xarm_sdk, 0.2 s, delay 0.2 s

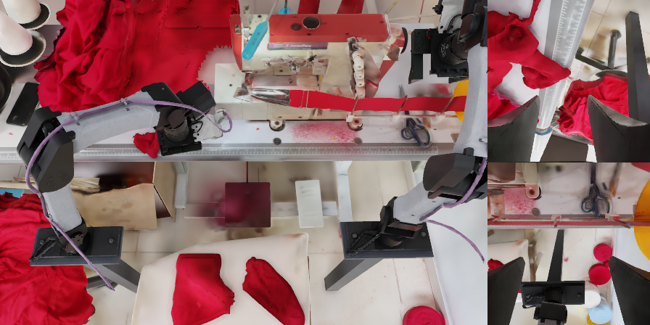R 280 -452 299, 47 -2 -88, -1 -100 2, 87. L 239 169 92, 23 6 -97, -95 -20 -24, 50. Camera -265 -28 1018, 43 0 -90, -2 -100 -1
right.set_servo_cartesian([280.4, -451.7, 299.4, 178.8, -27.9, -0.1])
right.set_gripper_position(850)
left.set_servo_cartesian([238.9, 169.1, 91.9, -166.3, 0.5, -78.1])
left.set_gripper_position(490)

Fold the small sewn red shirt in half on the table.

left.set_servo_cartesian([244.5, 145.4, 83.2, -166.8, 0.2, -82.9])
